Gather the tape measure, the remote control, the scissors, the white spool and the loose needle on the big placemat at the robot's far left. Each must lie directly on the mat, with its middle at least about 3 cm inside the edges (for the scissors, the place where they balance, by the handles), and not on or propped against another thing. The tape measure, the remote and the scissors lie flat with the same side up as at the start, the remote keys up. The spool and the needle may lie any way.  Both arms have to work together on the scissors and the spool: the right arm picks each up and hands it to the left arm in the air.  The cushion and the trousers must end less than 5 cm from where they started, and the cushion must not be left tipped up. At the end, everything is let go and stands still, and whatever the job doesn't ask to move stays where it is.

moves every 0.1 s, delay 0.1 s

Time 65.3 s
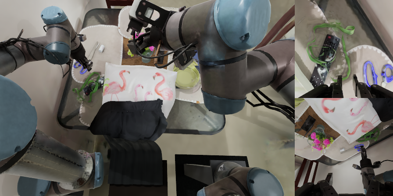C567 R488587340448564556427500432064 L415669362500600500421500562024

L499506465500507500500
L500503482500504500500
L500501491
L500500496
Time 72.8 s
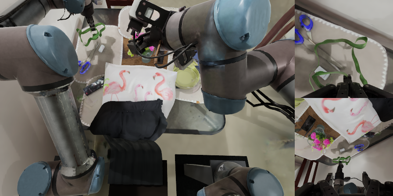C567 R488587340448564556427500432064 L416666439490599507469491595002

L505541564499518504498
L505536549499515504498
L504529534499511503498
L503521521499507502498
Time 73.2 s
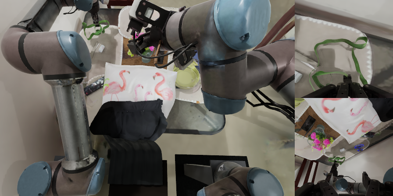C567 R488587340448564556427500432064 L417673453488599508482490598002

L502514511499504501498
L501510505
L501507502
L500506501
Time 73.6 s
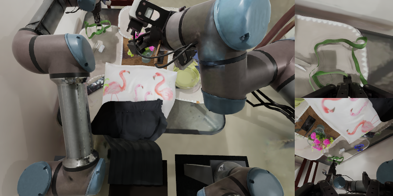C567 R488587340448564556427500432064 L418677457487599509487490599002

L500505500
L500505500
L500503499
L500502499
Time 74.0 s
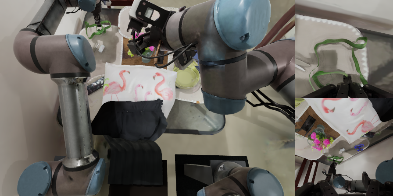C567 R488587340448564556427500432064 L418678457487599508487490599002

hold
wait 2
L500504500
L500508500
L500510501
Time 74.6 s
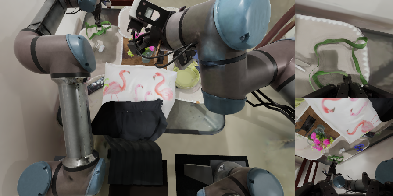C567 R488587340448564556427500432064 L418678457487599508487491599002

L500511500
L500510500
L500507500
L500505500500500500520
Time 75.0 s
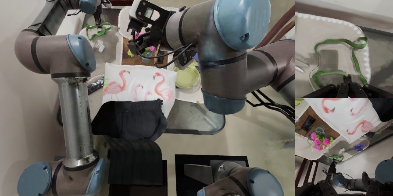C567 R488587340448564556427500432064 L418681457487599508487490599002

L500503500500500500520
L500502501500500500520
L500501501500500500520
L500496501500500500507
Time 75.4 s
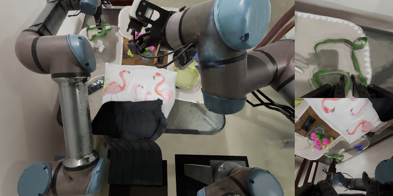C567 R488587340448564556427500432064 L418682457487599508487491599018

L500490501
L500471498
L500454496
L500447490501500500523
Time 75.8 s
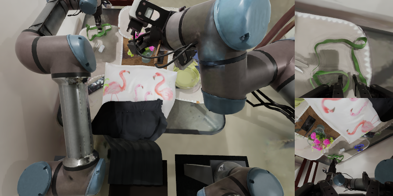C567 R488587340448564556427500432064 L418680456487599507487491599021

L500443486501500500523
L500449480501500500540
L500455475501500500540
L500463477501500500529
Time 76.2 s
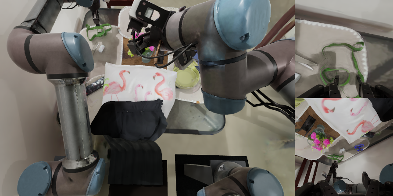C567 R488587340448564556427500432064 L418668453487599508487491599045

L500470480501500500519
L500478487501500500506
L499485492
L499489496
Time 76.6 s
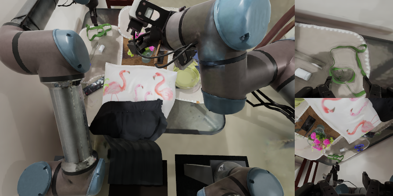C567 R488587340448564556427500432064 L418663449487599508487491599064

L499492498
L499493499
L499493499
L499494500
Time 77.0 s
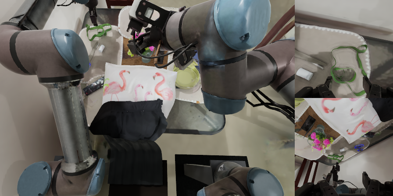C567 R488587340448564556427500432064 L418662448487599508487490599064

L499495500
L500497500
hold
hold
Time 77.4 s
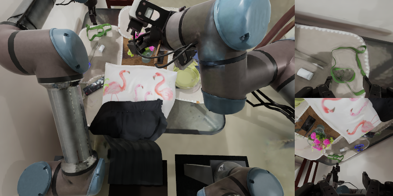C567 R488587340448564556427500432064 L418660448487599509487490599064

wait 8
L500502499
L499502494500498500500
L498502486500496499500
L496502475500494498500
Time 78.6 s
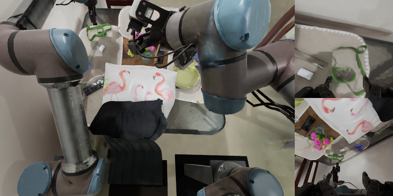C567 R488587340448564556427500432064 L418661447487599508487490599064

L494499463500492497500
L492500451500490497500
L492502439499488496500
L493505427499486496500
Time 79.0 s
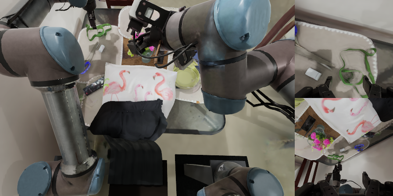C567 R488587340448564556427500432064 L417662438489599507480491598064

L494508415499484496500
L495511404499483495500
L497514394499482495500
L499518387499482495500
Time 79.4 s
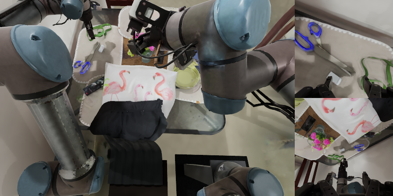C567 R488587340448564556427500432064 L415664420491600504468493595064

L502521381499482495500
L505523379499482495500
L507525379499482496500
L509526382499483496500
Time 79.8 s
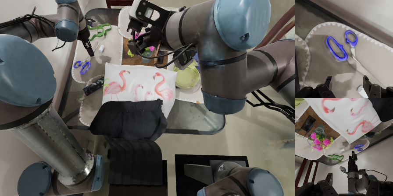C567 R488587340448564556427500432064 L415670389496600502453496588064

L510526388499484496500
L510525398499486497500
L509523411499488497500
L508519427500490498500
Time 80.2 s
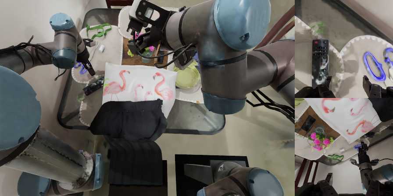C567 R488587340448564556427500432064 L417676362498600500442499581064

L506514447500493498500
L504508466500496499500
L502504481
L501501490
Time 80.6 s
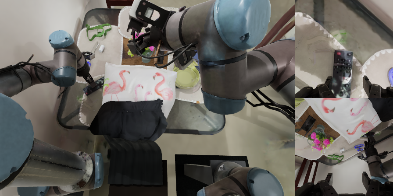C567 R488587340448564556427500432064 L418680350500600500437500578064

L500500496
L500499498
hold
hold
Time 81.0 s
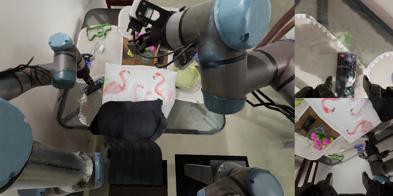C567 R488587340448564556427500432064 L419680349500600500437500578064

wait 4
L500508501500501500500
L501524500500504500500
L502532499500505500500
L502530497500505500500
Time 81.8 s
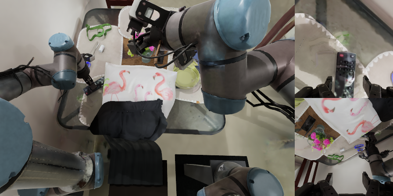C567 R488587340448564556427500432064 L418681349500600500438500578064

L502522497500504500500
L501514498
L501508498
L501505498
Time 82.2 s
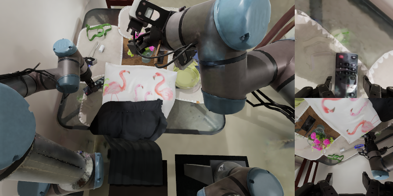C567 R488587340448564556427500432064 L419686349500600501440499580064

L501504498
L501503498
L501502499
hold
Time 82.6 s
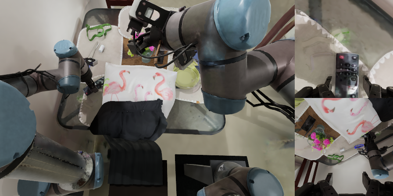C567 R488587340448564556427500432064 L419688349500600501441499581064

hold
hold
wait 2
L500499501500499500460
L499499501500499500460
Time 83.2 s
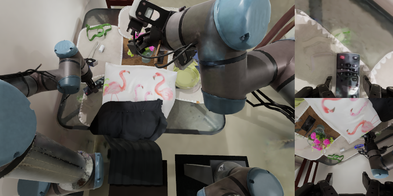C567 R488587340448564556427500432064 L419688348500600500441500581064

L499499501500499500460
hold
L500499500500500500460
L500500500500500500460
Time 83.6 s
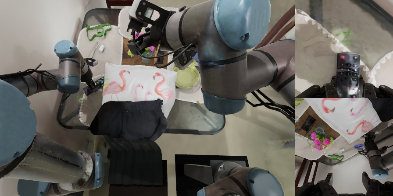C567 R488587340448564556427500432064 L419688349500600500440500580046

L500500500500500500460
L500500500500500500460
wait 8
L494497498499500501490
L489495496498500503490
L484493495497500504490
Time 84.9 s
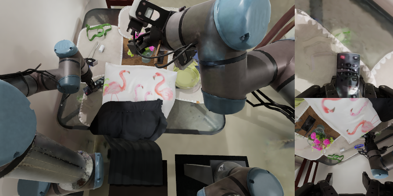C567 R488587340448564556427500432064 L419688348500600500440500580046

L480490494496501505490
L480490494496501506490
L479489494496500506490
L479488493496500506490
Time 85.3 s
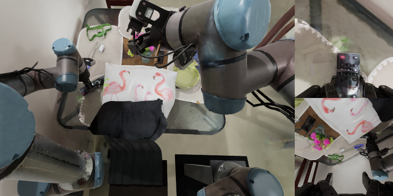C567 R488587340448564556427500432064 L415686347496600497441500580046

L478487493496500506490
L478487493495500506490
L479487493495500506490
L483467495497500505490
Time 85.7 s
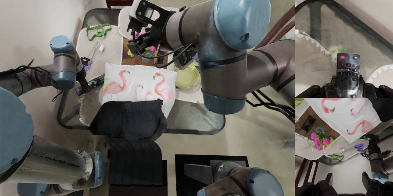C567 R488587340448564556427500432064 L409683345490599492441500580046

L488446496498500503490
L492426498
L495413499
L497430499
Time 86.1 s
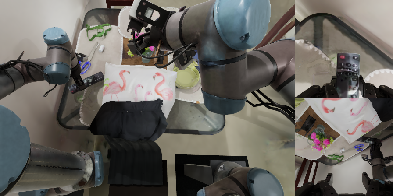C567 R488587340448564556427500432064 L406673345488599491440500580046

L499446499
L499463499
L500477499
L500486499
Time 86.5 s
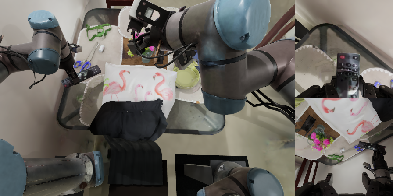C567 R488587340448564556427500432064 L406657345488599491440500580046

L500492500
L500496500
L499497500
hold
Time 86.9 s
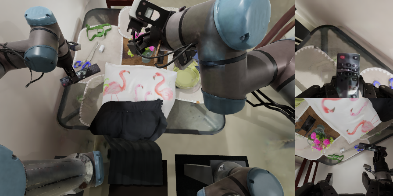C567 R488587340448564556427500432064 L406656344488599491440500580046

hold
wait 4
L501501503
L503501511501497500490
L506502525502493500490
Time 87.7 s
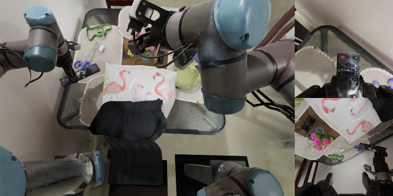C567 R488587340448564556427500432064 L406655345488599491440500580046

L510504541503488500490
L515506557504482499490
L520509571505478499490
L525514584505474498490
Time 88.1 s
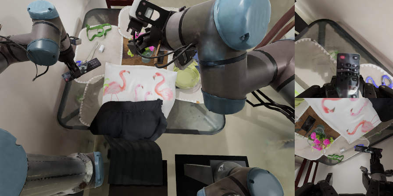C567 R488587340448564556427500432064 L408655355489599493432498573046

L531520593506471498490
L537527599506468497490
L542533602506466497490
L547540601506466497490
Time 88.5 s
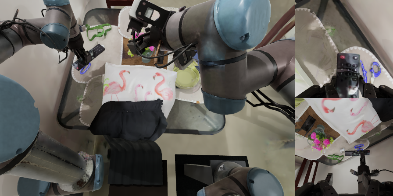C567 R488587340448564556427500432064 L414659374491600495418496557046

L550545598505466496490
L552549591504467496490
L552551583504469496490
L550551572503472496490
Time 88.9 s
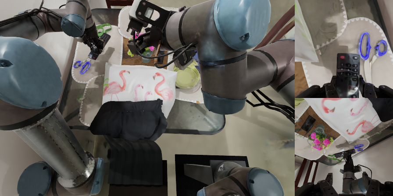C567 R488587340448564556427500432064 L427670401496600498404496528046

L545548561502475496490
L539541548502480497490
L529532534501485498490
L520522521500491499490
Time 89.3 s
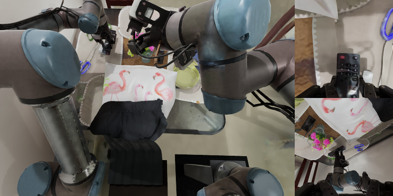C567 R488587340448564556427500432064 L438680415499600500400499509046

L512515511500495499490
L507509505
L504506502
L503505501
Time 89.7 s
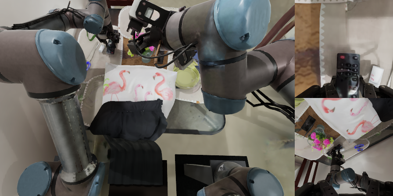C567 R488587340448564556427500432064 L440682418499600500400499505046

L502504500
L502504500
L501503500
hold
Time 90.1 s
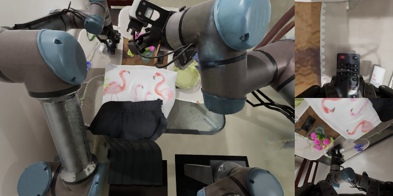C567 R488587340448564556427500432064 L441683418500600500400500504046

hold
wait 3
L500503500
L500508500
L500510500
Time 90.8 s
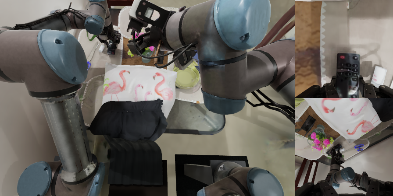C567 R488587340448564556427500432064 L441684418500600500400500504046

L500512499
L500510499
L500508499
L500506499500500500514
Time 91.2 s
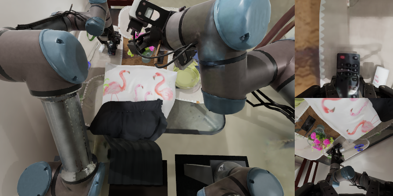C567 R488587340448564556427500432064 L441686418500600500400500504046

L500504499500500500511
L500503498500500500511
L500502498499500500511
L500501498499500500508
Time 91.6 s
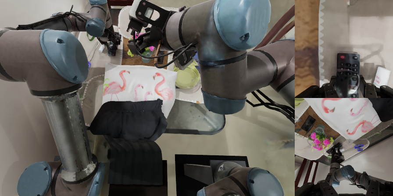C567 R488587340448564556427500432064 L441687418500600500400500504053

hold
hold
hold
hold
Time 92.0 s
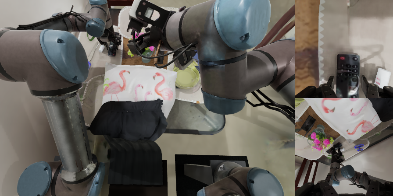C567 R488587340448564556427500432064 L441687417500600500400500504057

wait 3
L500500501
hold
L500497501
L500493500
L499479500
L498466499
L496458499501500500482
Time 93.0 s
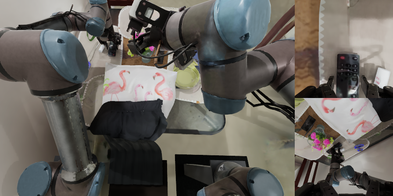C567 R488587340448564556427500432064 L441686417500600499400500504057

L493455498501500500482
L490458497501500500465
L488460496501500500465
L488466496501500500479
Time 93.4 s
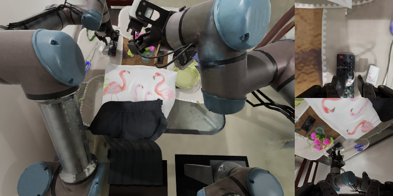C567 R488587340448564556427500432064 L439677417500600499400500504041

L489471497501500500483
L492479498
L495485499
L497490499
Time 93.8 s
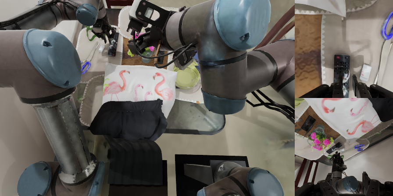C567 R488587340448564556427500432064 L437670416500600500400500504022

L498493500
L499495500
L499497500
hold
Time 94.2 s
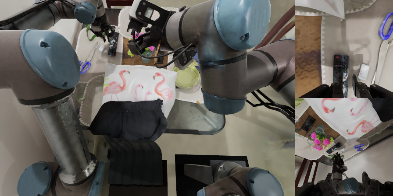C567 R488587340448564556427500432064 L436668416500600500400500504022

hold
hold
L501502500
L501502500
L501502500
L501502500
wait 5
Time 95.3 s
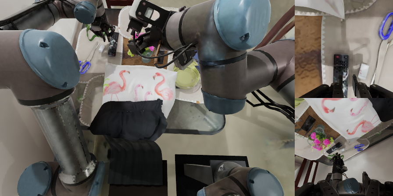C567 R488587340448564556427500432064 L437668416500600500400500504022

hold
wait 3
L499499498
L497497493500503500500
L494495485500506500500
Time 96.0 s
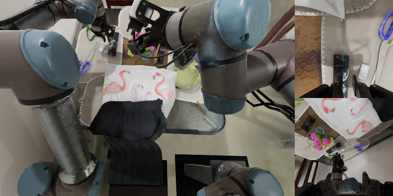C567 R488587340448564556427500432064 L437669416500600500400500504022

L490492476500511500500
L486487466500515500500
L483486455500520500500
L481485444501524500500
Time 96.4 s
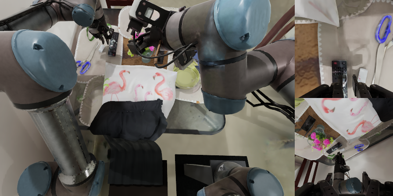C567 R488587340448564556427500432064 L434668410500600499401500514022

L479486433501528500500
L478488423501531500500
L478490415501534500500
L479494407501536500500
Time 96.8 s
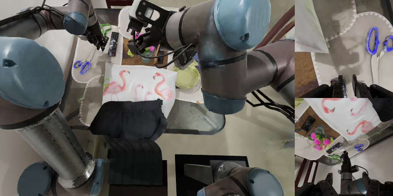C567 R488587340448564556427500432064 L429665393500600500407500537022

L481498401500537500500
L483502396500538500500
L486507393500539500500
L488512392501539500500
